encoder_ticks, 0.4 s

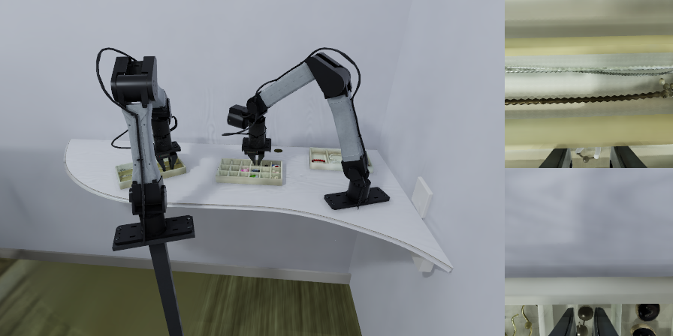R joints 49 111 75 -48 13 66, 272 -52 28, 23 -7 -97, -31 -95 0, 12. L joints -7 104 64 -50 0 -21, 308 272 21, 1 0 -100, 25 -97 1, 24. Camera -669 202 561, 84 -21 -50, -24 -97 0
2605,3313,2902,1502,2192,2804,12,1969,3226,2774,1480,2050,1807,24

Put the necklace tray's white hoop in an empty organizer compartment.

2604,3324,2900,1505,2195,2809,13,1969,3230,2767,1484,2050,1802,25
